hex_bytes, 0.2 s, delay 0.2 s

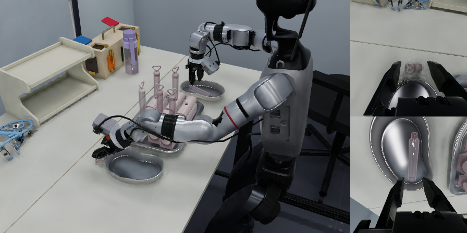R 84 683 1187, 0 100 1, -67 1 -74, 38. L -223 690 794, -74 63 24, 29 -2 96, 57. Camera 735, 0 58 81, 100 0 0

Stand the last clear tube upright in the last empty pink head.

8038198937FD8007F285C78080F85B8387E78104BF
